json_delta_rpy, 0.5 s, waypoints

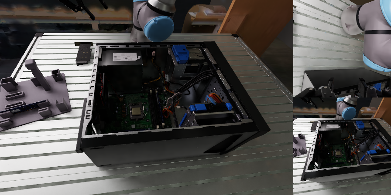R 213 -189 253, 5 57 -82, -14 82 56, 51. Camera 755 -111 474, -60 13 -79, 12 99 7

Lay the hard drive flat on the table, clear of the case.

{"arm": {"position": {"x": 164.0, "y": 155.7, "z": 10.7}, "rotation": {"roll": -17.4, "pitch": -20.3, "yaw": -7.4}}}
